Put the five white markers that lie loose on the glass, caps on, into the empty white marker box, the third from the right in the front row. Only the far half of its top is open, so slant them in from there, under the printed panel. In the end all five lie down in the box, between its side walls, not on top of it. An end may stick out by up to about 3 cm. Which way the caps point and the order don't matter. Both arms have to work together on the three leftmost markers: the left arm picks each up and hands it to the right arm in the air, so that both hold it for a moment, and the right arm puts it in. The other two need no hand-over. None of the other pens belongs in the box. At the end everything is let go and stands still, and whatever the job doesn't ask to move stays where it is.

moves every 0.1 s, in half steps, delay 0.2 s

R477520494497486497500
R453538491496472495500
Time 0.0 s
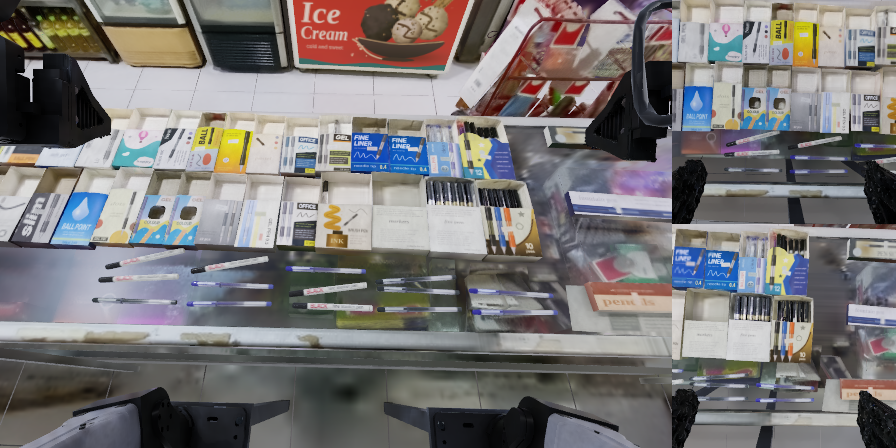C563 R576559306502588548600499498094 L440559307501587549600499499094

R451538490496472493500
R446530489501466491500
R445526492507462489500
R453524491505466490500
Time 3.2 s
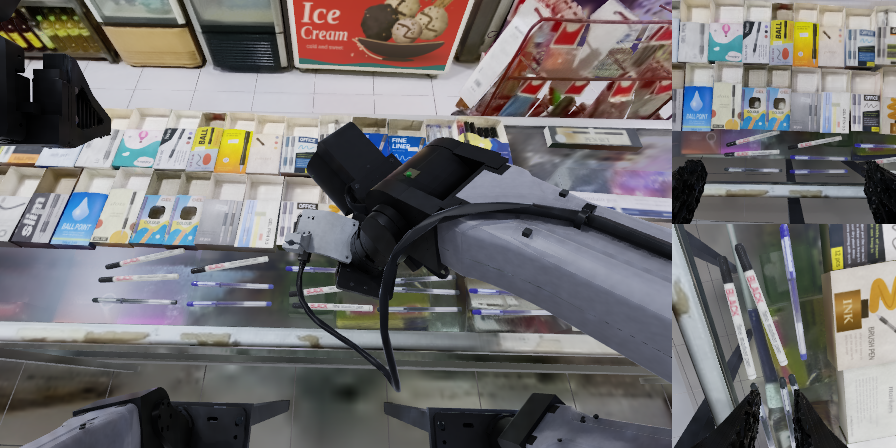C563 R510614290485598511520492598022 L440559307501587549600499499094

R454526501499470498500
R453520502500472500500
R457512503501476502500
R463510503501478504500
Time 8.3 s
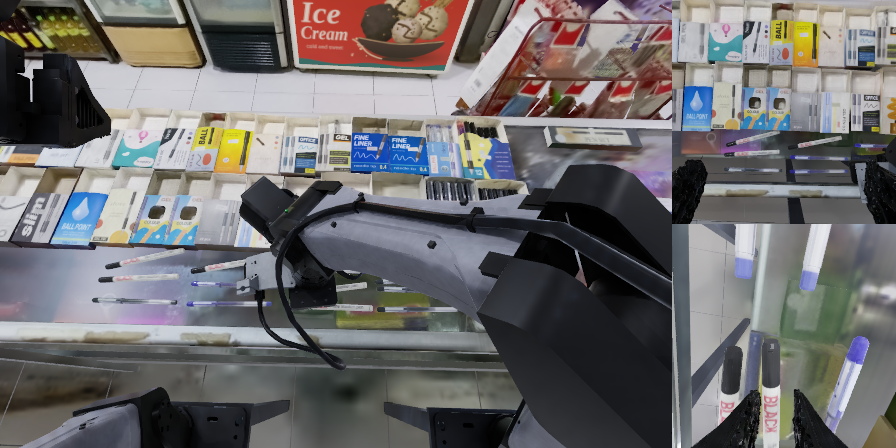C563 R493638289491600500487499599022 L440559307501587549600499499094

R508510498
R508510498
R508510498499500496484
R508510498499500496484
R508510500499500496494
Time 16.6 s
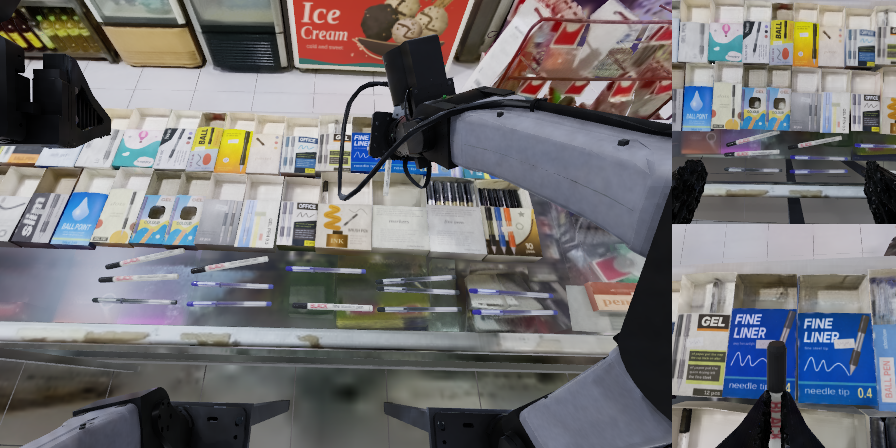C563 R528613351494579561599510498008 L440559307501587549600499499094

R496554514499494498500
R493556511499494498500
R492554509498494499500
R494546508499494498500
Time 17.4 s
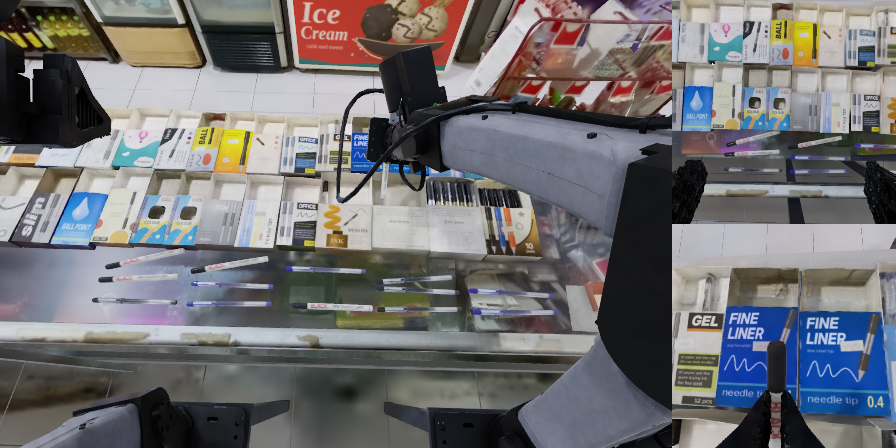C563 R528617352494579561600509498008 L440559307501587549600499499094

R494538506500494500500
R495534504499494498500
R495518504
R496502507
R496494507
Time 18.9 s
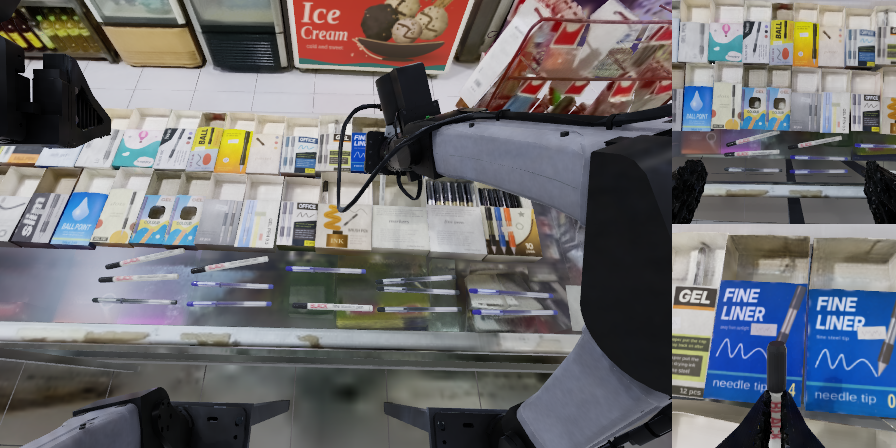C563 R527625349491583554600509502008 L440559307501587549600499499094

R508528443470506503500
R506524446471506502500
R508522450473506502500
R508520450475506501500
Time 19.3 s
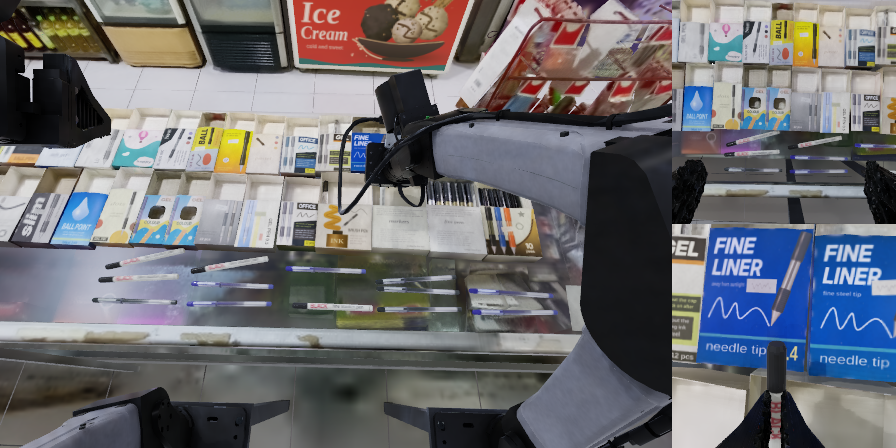C563 R527628344490588546599511501008 L440559307501587549600499499094

R508518451475506501500
R510518451475506499500
R510518451475506499500
R510514459479506500500
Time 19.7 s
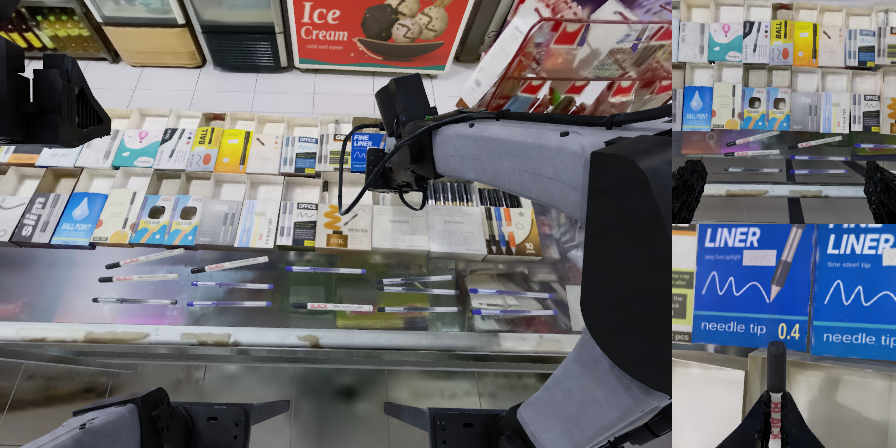C563 R526630340489591540599512501008 L440559307501587549600499499094

R507512462481506500500
R505510463482504501500
R506510467484506501500
R507508469485506500500
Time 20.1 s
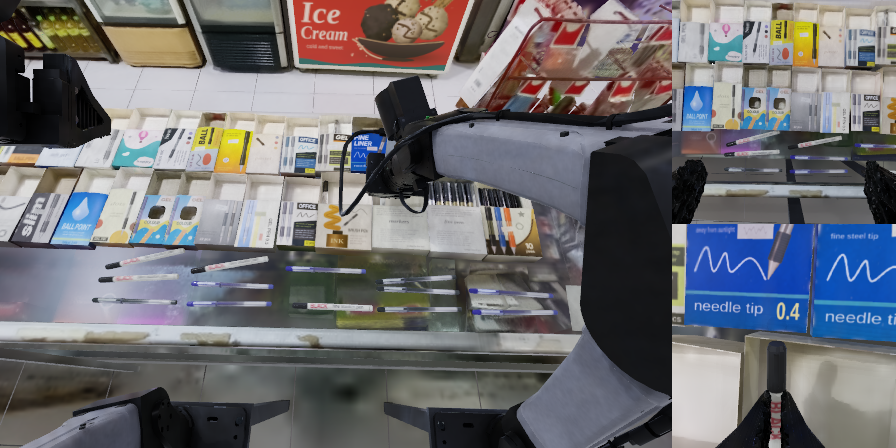C563 R526631338488593536599512501008 L440559307501587549600499499094

R508508472485506500500
R508508472487506498500
R508506472487506498500
R509506474487506498500
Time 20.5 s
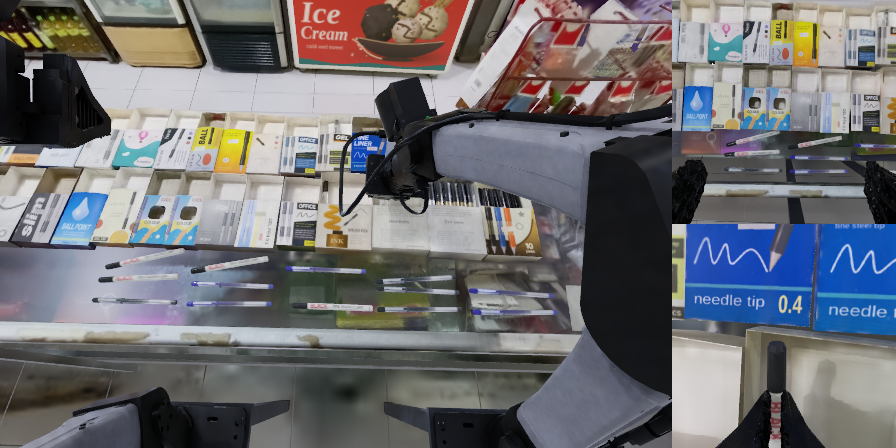C563 R526631337488593535599513501008 L440559307501587549600499499094

R508504477489506499500
R505502484494504500500
R503500491
R501498496
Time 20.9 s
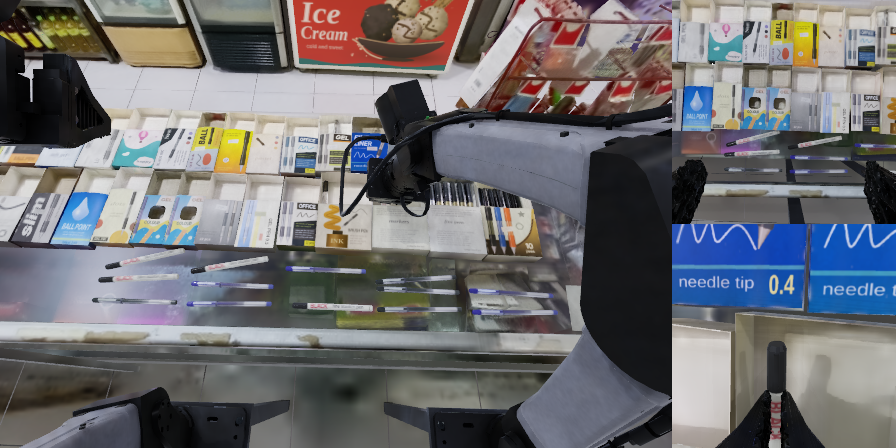C563 R527632335489594531599512498008 L440559307501587549600499499094

R500496500
R500496500
R500494500
R501494502
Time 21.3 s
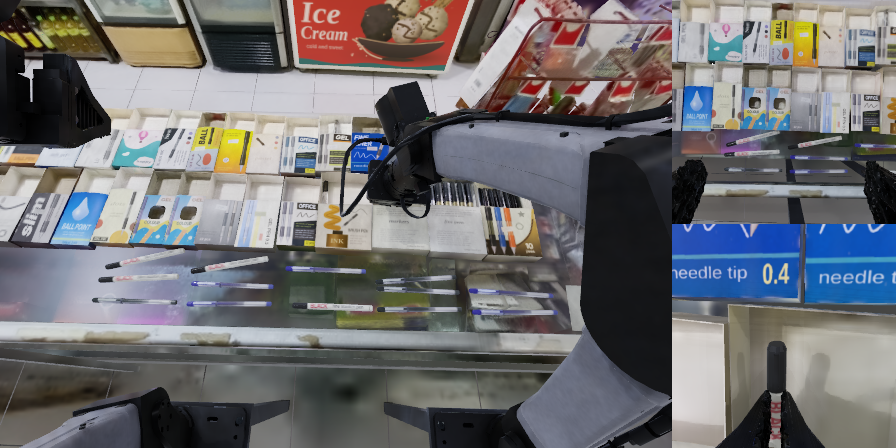C563 R527633333489595529599512497008 L440559307501587549600499499094

R501494502
R501494502
R501494502
R499494502
R499494504
R499494504
R499496504
R499496504
R499498504
R499498504
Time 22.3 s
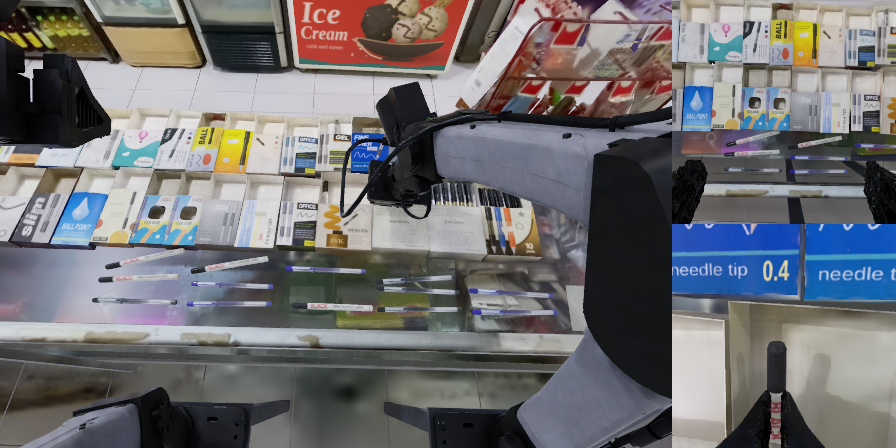C563 R527633333489595530599512497008 L440559307501587549600499499094

R499498504
R501504502498500499500
R500512500
R502516499495500497500
R501520498495500497500
R501520498495500497511
R501518498495500497511
R501520498495500497508
R501520498
R501520498
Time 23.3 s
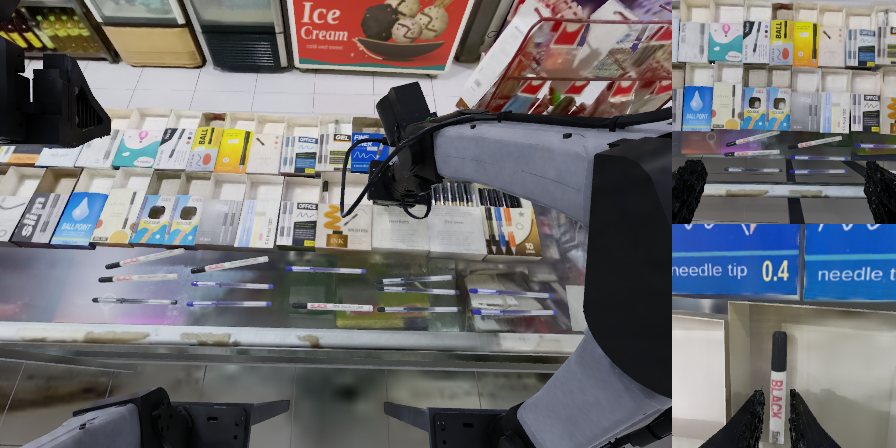C563 R527633333489595530599512497018 L440559307501587549600499499094

R501520498
R499498502500500500500
R497474509507500502500
R493434517517500507500
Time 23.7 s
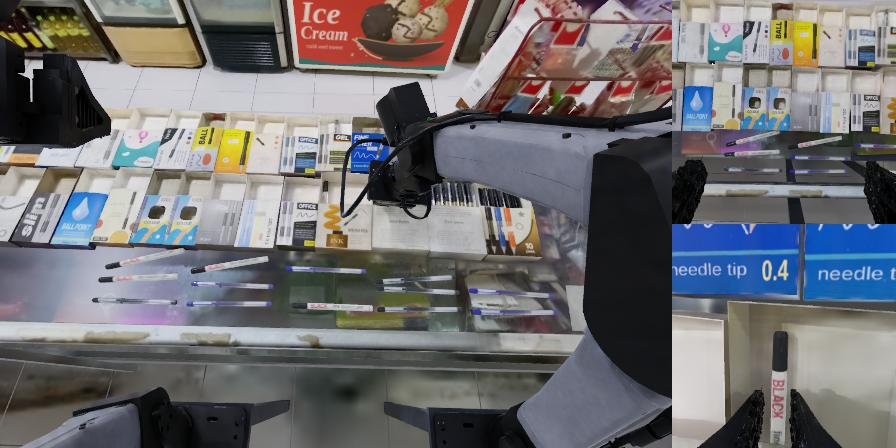C563 R527633333489595529599512497018 L440559307501587549600499499094

R491396524528500510500
R480400502525484507500
R472426477519468500500
R466466450506454492500
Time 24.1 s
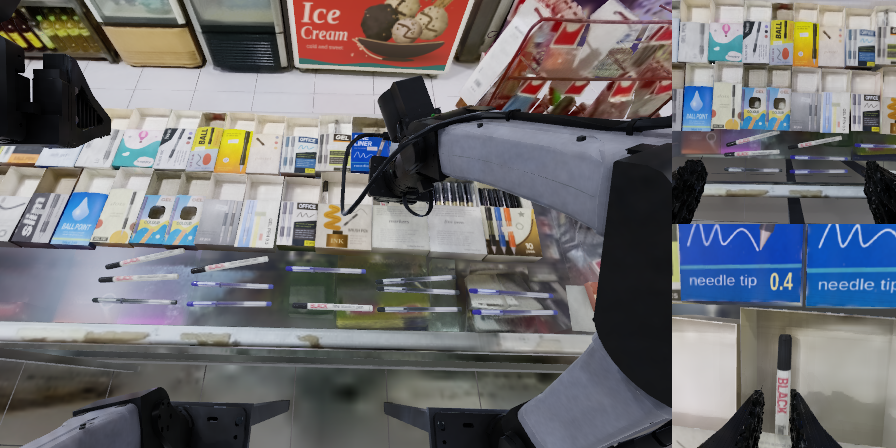C563 R527627334487593534599514498018 L440559307501587549600499499094

R461498426498446486500
R456504417495442485505
R458496419498440486505
R460488424500440487500
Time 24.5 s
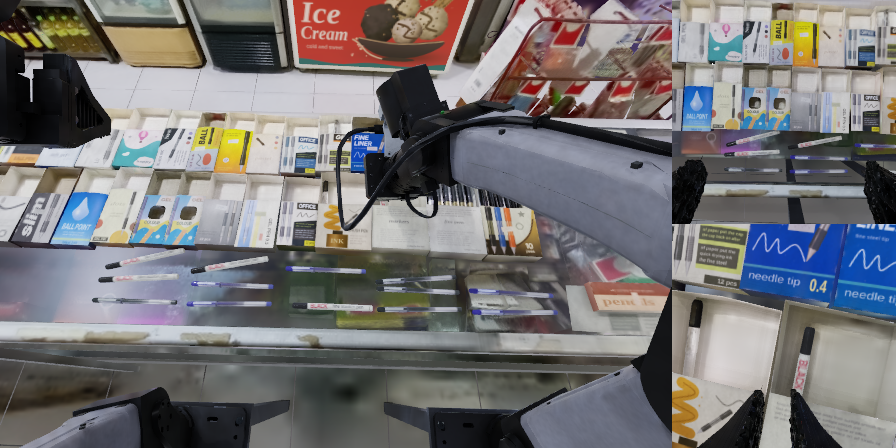C563 R522622328483592534598510519021 L440559307501587549600499499094

R461486426501440489500
R462490424498440488500
R461494422498440488500
R463494419498440486500
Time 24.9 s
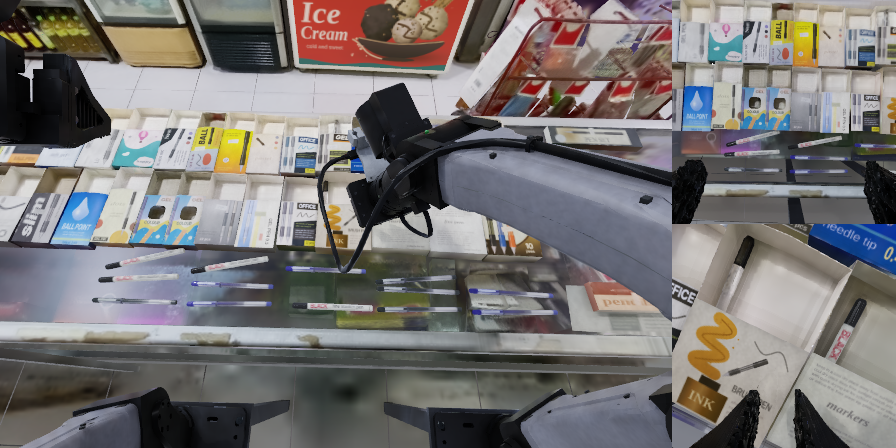C563 R517622320481594530591505541023 L440559307501587549600499499094

R465496419498440486500
R467494418498440488500
R469494420496440489500
R471494419496440487500
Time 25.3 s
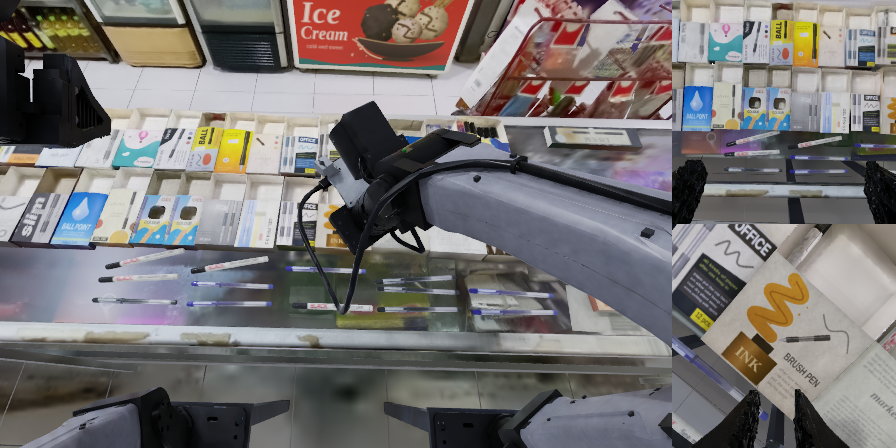C563 R510622308480595522574500567023 L440559307501587549600499499094

R469494420496440487500
R469492420496442489500
R468490422498442488500
R469492426498442488500
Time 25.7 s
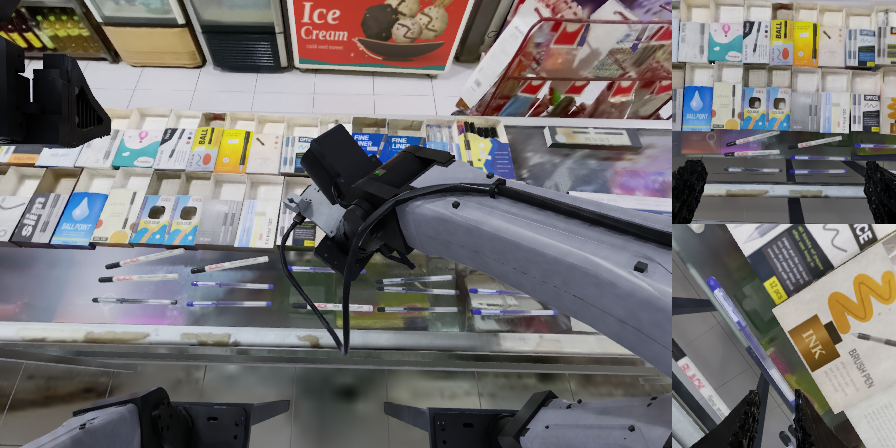C563 R505622299481597516555497583023 L440559307501587549600499499094

R469492428498444488500
R474510443499446490500
R476524457499452490500
R484526474500464492500
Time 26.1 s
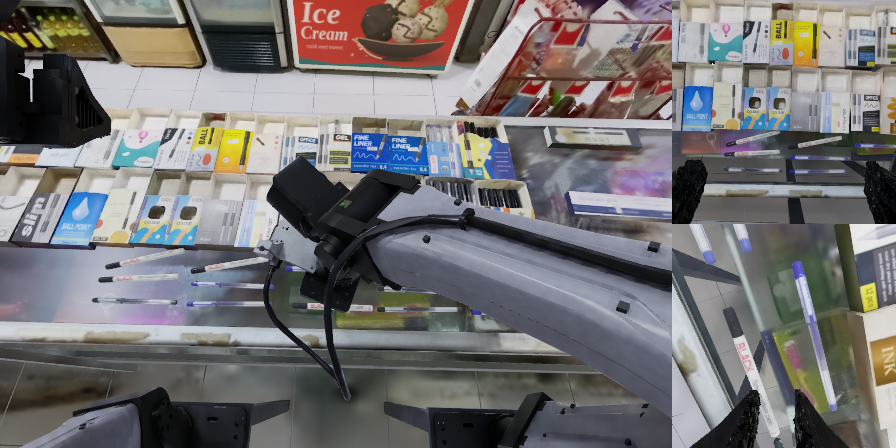C563 R500623288483598509531496595023 L440559307501587549600499499094

R488534483500472492500
R491534490501478496500
R491536492501480498500
R489536493501482498500
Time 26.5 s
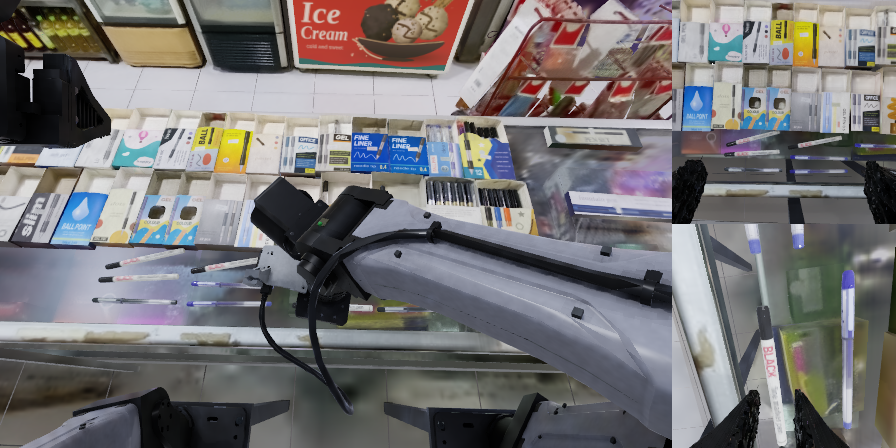C563 R498627284487599505515497599023 L440559307501587549600499499094

R491534492501484498500
R491530492501486498500
R493530492501486498500
R493530492499486498500
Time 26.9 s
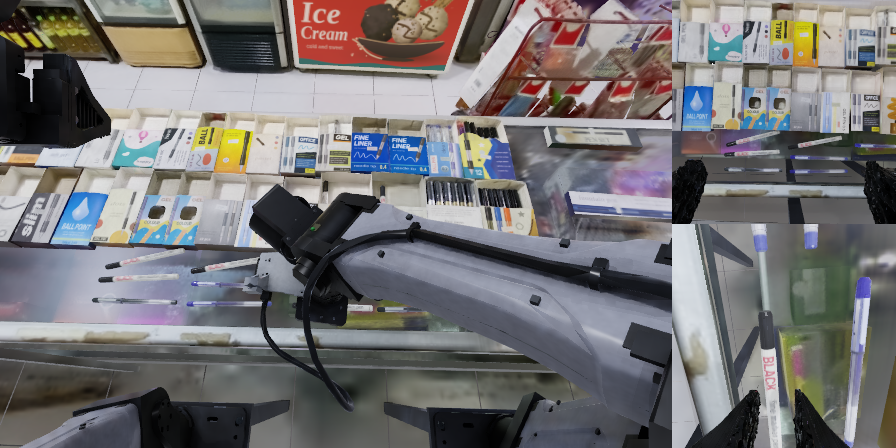C563 R497631284488599505509497600023 L440559307501587549600499499094

R495530491499488498500
R495524491499490498500
R495518491500492500500
R495514491500492500500
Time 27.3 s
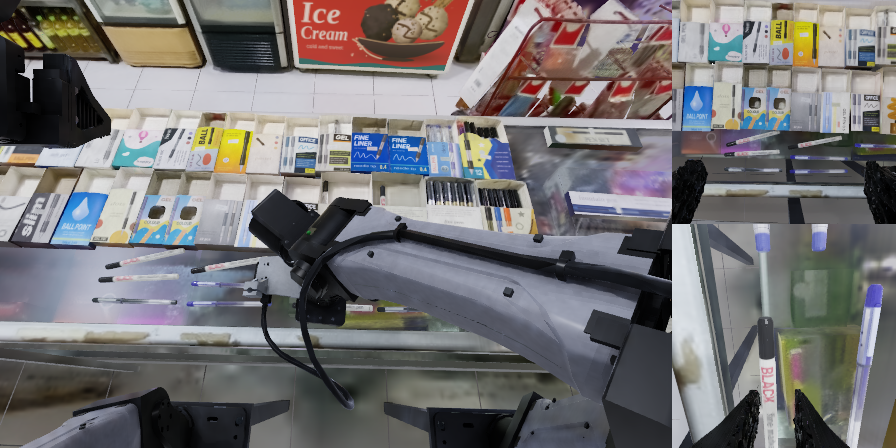C563 R497633284488599504507497600023 L440559307501587549600499499094

R497514490500492500500
R498514488499492498500
R498512488499492498500
R499510490
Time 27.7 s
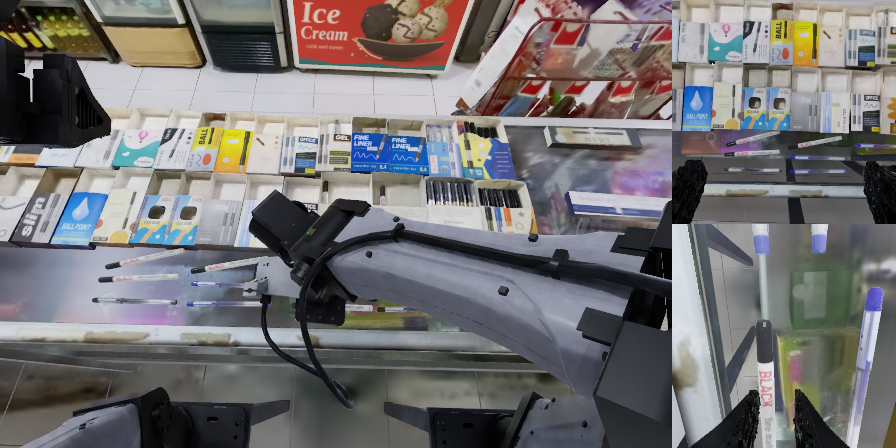C563 R496634284488599505506496600023 L440559307501587549600499499094

R498506494
hold
hold
hold
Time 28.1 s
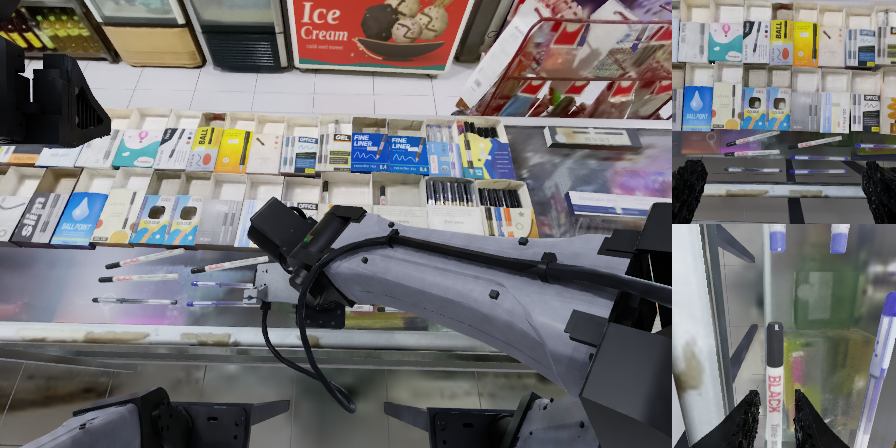C563 R496635283488599504503496600023 L440559307501587549600499499094

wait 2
R498500501
R494500502
R490500501
R484498503
R485494505
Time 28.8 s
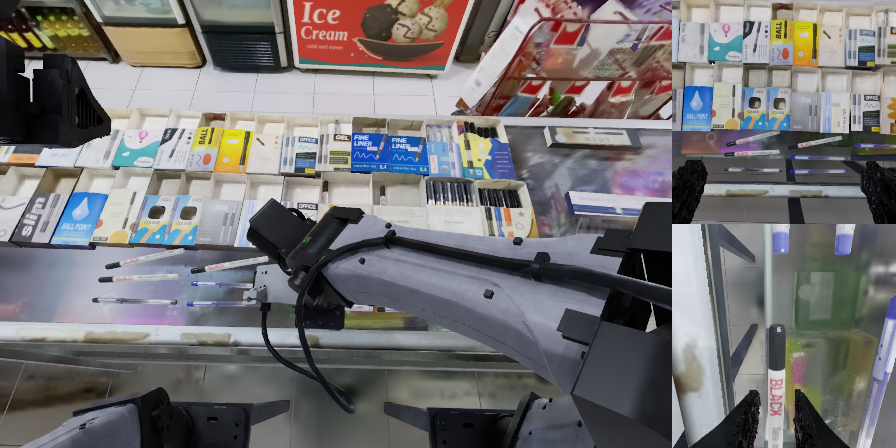C563 R496636282489599503502497600023 L440559307501587549600499499094

R486490509
R485486513504504505500
R485486513504504505500
R485486513504504505500
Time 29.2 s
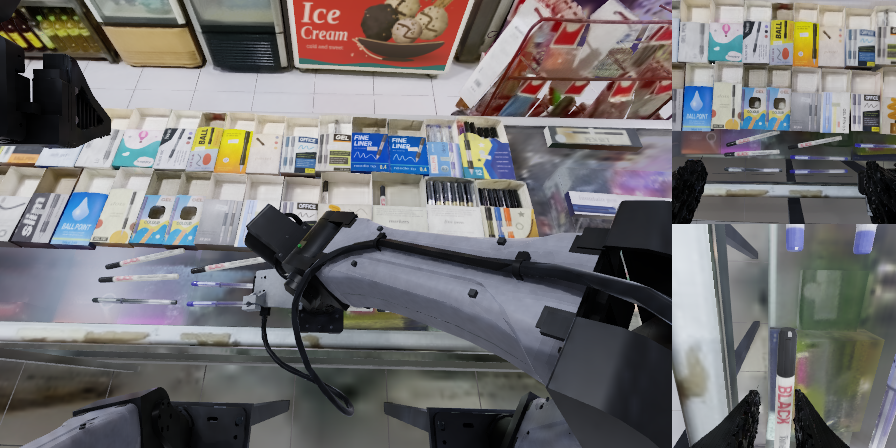C563 R496637281490599502501498600023 L440559307501587549600499499094

R485486513504504505500
R488488510
R494492506
R499496502
hold
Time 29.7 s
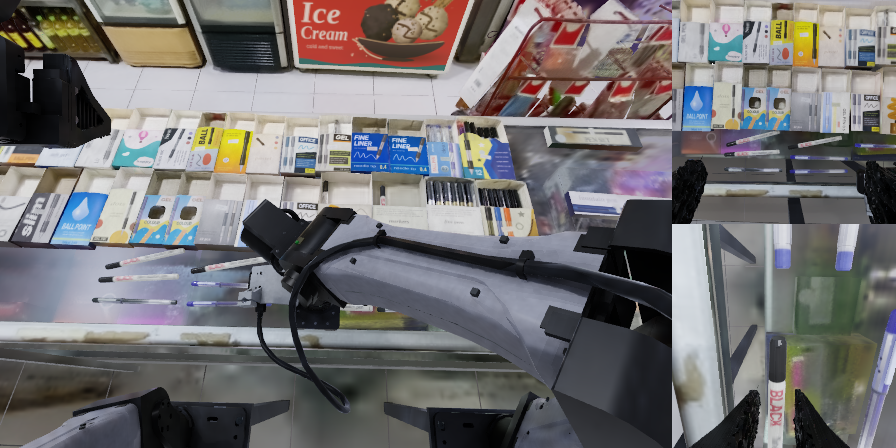C563 R494636283488599504502497600023 L440559307501587549600499499094

hold
hold
R504506501499500496500 L503520497496486495500
R506514498496500495500 L508540493493472490500
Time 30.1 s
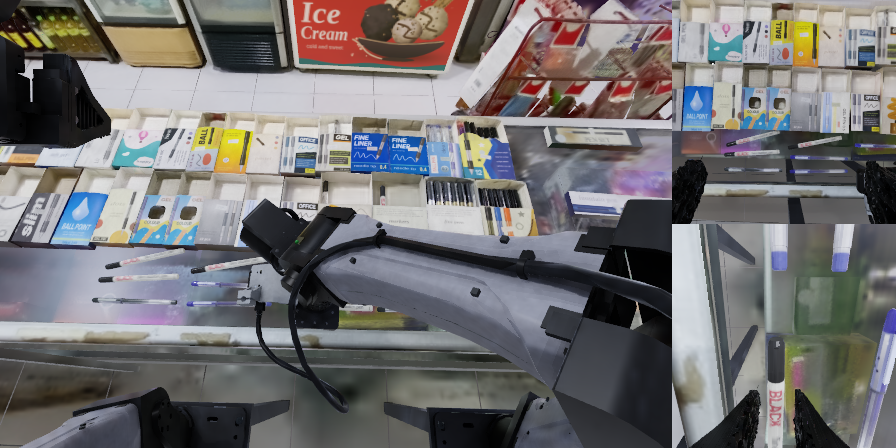C563 R494636283488599504503497600023 L440559307501587549600499499094

R510520497496500493500 L510558491490458486500
R513528494493500492500 L510556493493452485500
R515526493493500492500 L507548496498446486460
R513522494495500491500 L504546499500444485460
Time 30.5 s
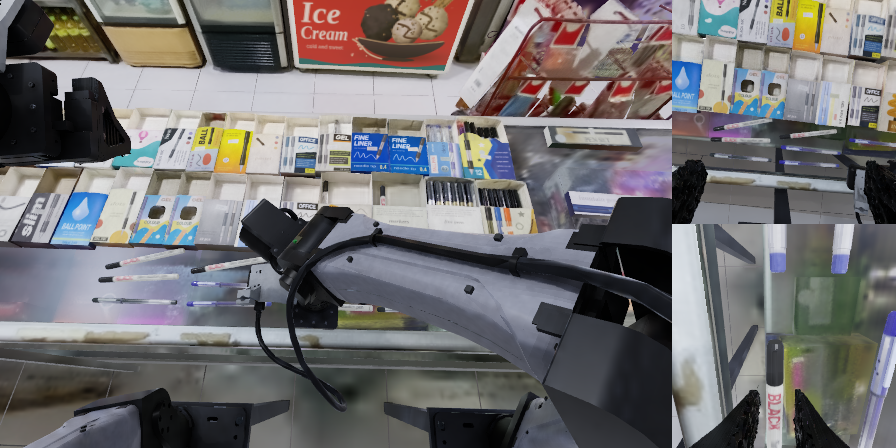C563 R494637283489599503503497600023 L442568304501591540599494513094

R511516495496500493500 L504548501500442485460
R510512497496500495500 L504550501500442485466
R508510498497500497483 L506550500498442486476
R508510498497500497483 L506550498498444486493
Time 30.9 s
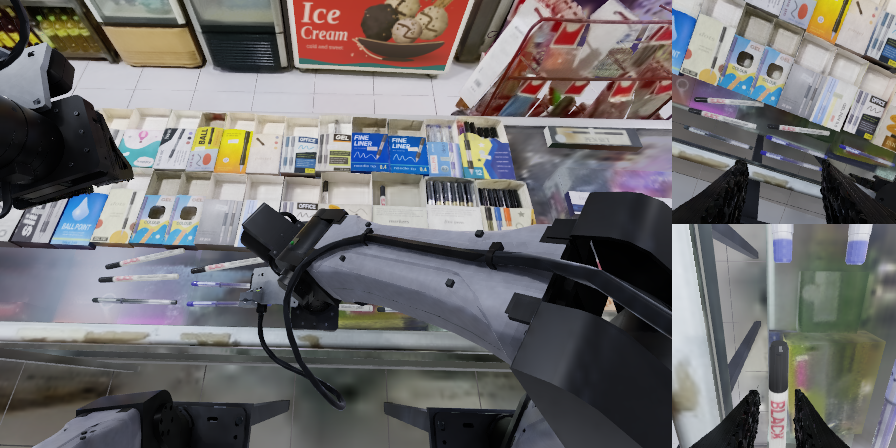C563 R495638282491600502503499600023 L443577303498594535593489535037

R508510498497500497493 L508550498498444486500
R508510498 L508552498498444486500
R508480500499502496500 L508552498498444486500
R508450500499504498500 L508550498498444486500
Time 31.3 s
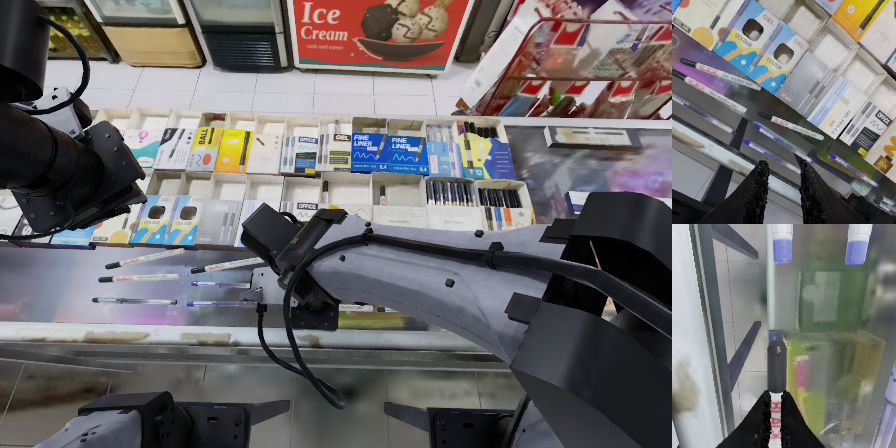C563 R495638282491600502503499600008 L445586301497596529580485558021

R508448500 L504534499501458491500
R517428507502512501500 L504536501500458492500
R526410515503518503500 L506540498497458490500
R524414518506518505500 L506536498498464492500
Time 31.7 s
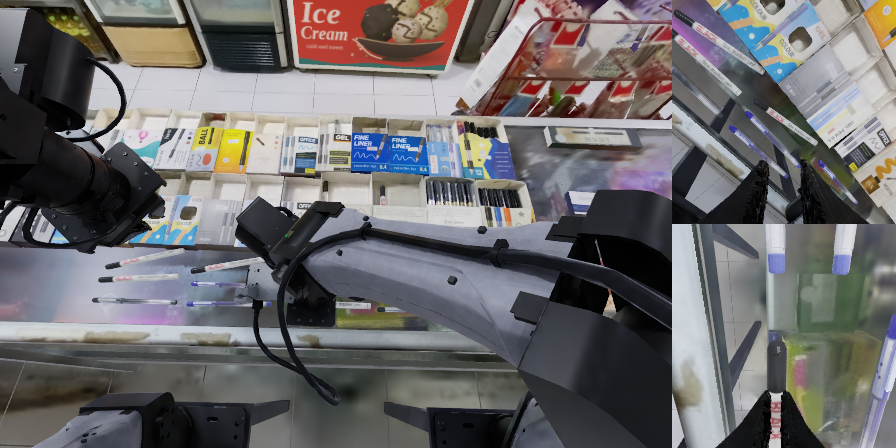C563 R494635283492600501504499600008 L447595300497597524562483576021

R528418531509526508500 L507544496495462491500
R538430536509532508500 L509552495493458490500
R547442550512542511500 L512564492490452486500
R547448563517548514500 L514568491489448485500
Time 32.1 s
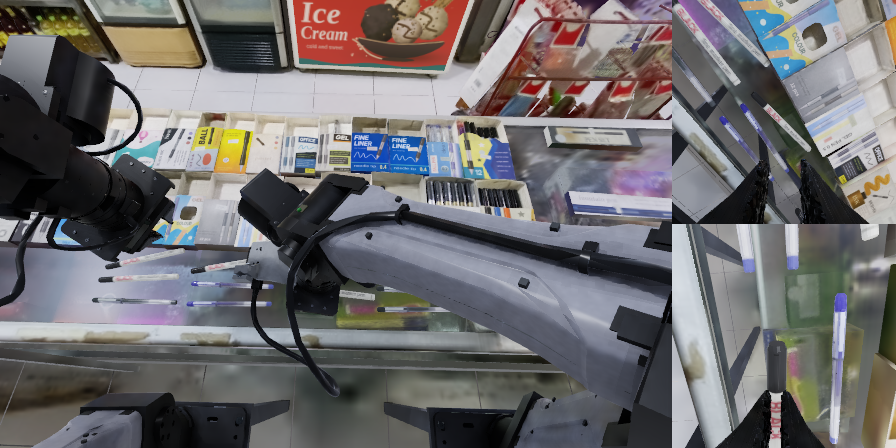C563 R495626287488599504513497599008 L447600300498598522549482585021

R544456568519548515500 L517568493488448483500
R544464568519550515500 L519568494490448480500
R543472571520550517500 L521568494490448480500
R543472571522550518500 L521568494489448478500
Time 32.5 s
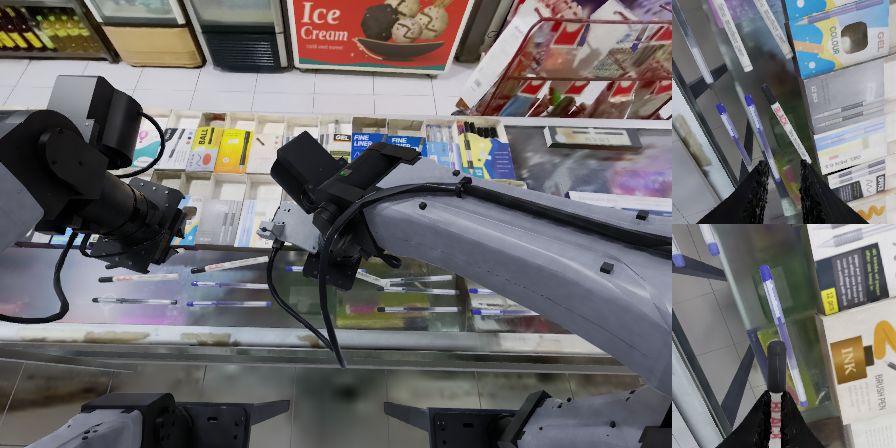C563 R502621297485598512535494593008 L448609298498599516526485595021

R541470573523550520500 L521568494490450480500
R538466576525550520500 L520566496490452480500
R537464579527552521500 L518566497490456482500
R537464579527552521500 L516564497490458482500
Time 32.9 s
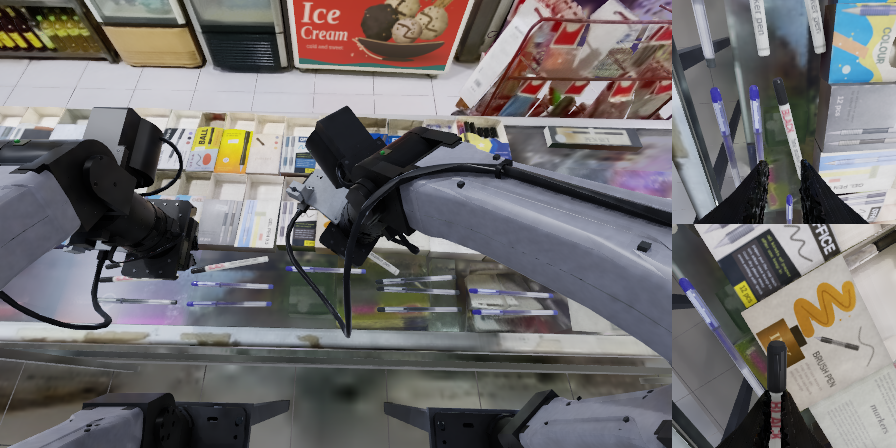C563 R509620309484596523560491579008 L450621297503599511500489599021

R539464580527552521500 L512546498494470487500
R540460582529552520500 L508528498495480491500
R540460582529552520500 L505512496498488492500
R540462582529554518500 L504510493496492495500
